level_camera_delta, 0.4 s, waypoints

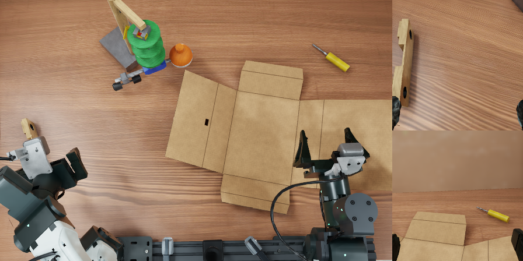R 248 708 224, -4 1 100, 100 3 4, 95. L -367 757 189, -18 64 74, 95 -8 29, 89. Camera 890, -4 95 32, 100 5 0

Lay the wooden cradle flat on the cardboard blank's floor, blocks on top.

L457510490480495500493
